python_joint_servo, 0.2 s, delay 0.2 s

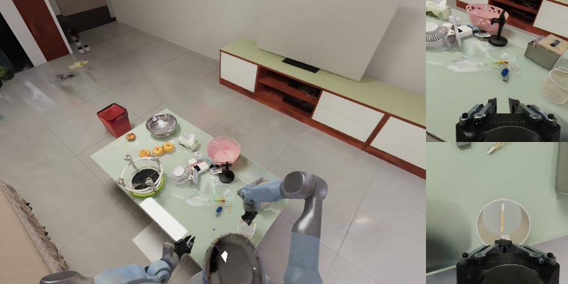R joints 54 74 -125 92 146 -42 12, 433 -174 119, -11 -5 -99, 48 -88 -1, 1. L joints 1 -11 84 -133 -74 -11 -31, 361 144 174, 70 -42 -58, -38 -90 19, 22. Camera -103 45 1387, 69 -3 -73, -5 -100 -1
right.servo_j([0.951, 1.289, -2.188, 1.604, 2.546, -0.724, 0.213])
right.gripper.move(0.001)
left.servo_j([0.015, -0.184, 1.468, -2.324, -1.299, -0.198, -0.547])
left.gripper.move(0.022)

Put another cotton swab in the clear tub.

right.servo_j([0.964, 1.310, -2.220, 1.610, 2.538, -0.719, 0.180])
right.gripper.move(0.000)
